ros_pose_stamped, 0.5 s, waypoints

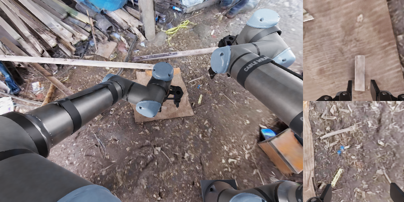R 551 -350 153, 0 0 -100, 11 -99 0, 88. L 446 -42 36, 0 0 -100, -99 14 0, 31. Camera 148 7 748, 42 -1 -91, -2 -100 0
right_pose: {position: {x: 0.5509, y: -0.3500, z: 0.1534}, orientation: {x: -0.999, y: -0.054, z: 0.001, w: 0.001}}
right_gripper: {position: 0.0876}
left_pose: {position: {x: 0.4460, y: -0.0424, z: 0.0364}, orientation: {x: 0.657, y: -0.754, z: -0.002, w: 0.001}}
left_gripper: {position: 0.0309}

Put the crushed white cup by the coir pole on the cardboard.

right_pose: {position: {x: 0.5508, y: -0.3499, z: 0.1535}, orientation: {x: -0.999, y: -0.054, z: 0.001, w: 0.001}}
right_gripper: {position: 0.0874}
left_pose: {position: {x: 0.3977, y: 0.0491, z: 0.1231}, orientation: {x: 0.720, y: -0.694, z: 0.001, w: -0.001}}
left_gripper: {position: 0.0415}
